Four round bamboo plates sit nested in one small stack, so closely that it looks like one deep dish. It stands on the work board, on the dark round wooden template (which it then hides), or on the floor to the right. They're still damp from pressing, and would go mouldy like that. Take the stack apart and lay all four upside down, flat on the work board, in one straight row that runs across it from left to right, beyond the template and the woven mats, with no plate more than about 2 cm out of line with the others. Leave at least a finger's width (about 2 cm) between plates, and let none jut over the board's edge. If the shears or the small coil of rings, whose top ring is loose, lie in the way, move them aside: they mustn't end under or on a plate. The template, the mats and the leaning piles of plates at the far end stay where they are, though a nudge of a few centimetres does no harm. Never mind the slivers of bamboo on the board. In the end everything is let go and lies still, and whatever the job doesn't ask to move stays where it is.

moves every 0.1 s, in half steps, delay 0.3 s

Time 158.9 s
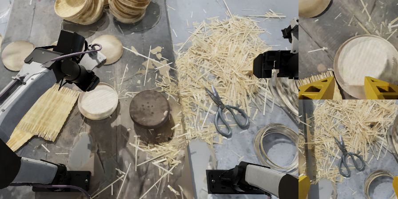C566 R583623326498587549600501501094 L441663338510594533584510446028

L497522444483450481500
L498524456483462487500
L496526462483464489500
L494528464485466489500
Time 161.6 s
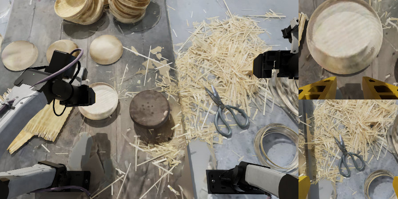C566 R583623326498587549600501501094 L437669324514596525599484505028

L461558514481514487500
L465556516481516485500
L469558517479516483500
L473554523481516481500
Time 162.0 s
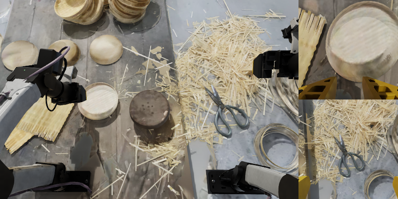C566 R583623326498587549600501501094 L426677327517597517598482510028

L483552529485516479500
L494552532487514479500
L509546526495514484500
L517540525501510488500
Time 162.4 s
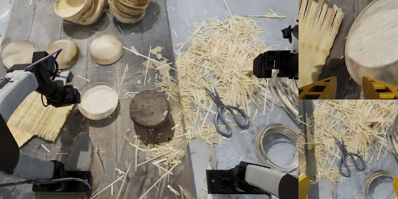C566 R583623326498587549600501501094 L420687327523597504597476511028

L521528517504508492500
L522530503498508492500
L520526495494506492500
L518520493494506492500
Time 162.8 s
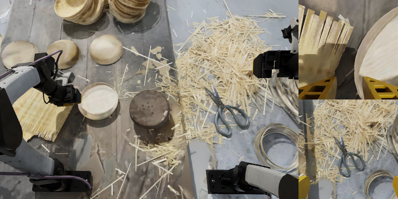C566 R583623326498587549600501501094 L420693331527596503596472508028

L518514495496506494500
L518514495496506494500
L518514493496506494500
L516514493496506494500
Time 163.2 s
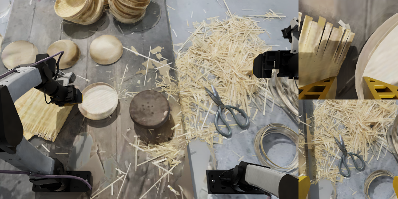C566 R583623326498587549600501501094 L420695331528596503596472509028

L514510495496506494472
L510506498498504496472
L504502500500502498493
L492504498498500506500
